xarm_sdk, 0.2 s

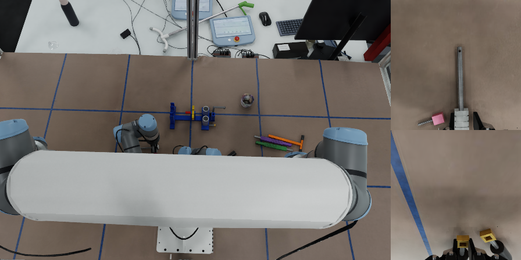R 269 -189 29, 3 -65 -76, 100 5 0, 20. L 390 180 20, 0 -1 -100, 100 9 0, 32. Camera -153 -25 1505, 40 -1 -92, 2 -100 1
right.set_servo_cartesian([269.4, -189.0, 28.7, 180.0, 40.9, 93.0])
right.set_gripper_position(192)
left.set_servo_cartesian([390.1, 179.5, 19.6, 179.8, 0.4, 95.0])
left.set_gripper_position(308)

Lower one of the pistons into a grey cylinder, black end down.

right.set_servo_cartesian([303.6, -180.2, 68.7, 179.2, 30.7, 92.4])
right.set_gripper_position(1)
left.set_servo_cartesian([389.2, 177.3, 14.9, 179.8, 0.5, 95.0])
left.set_gripper_position(313)
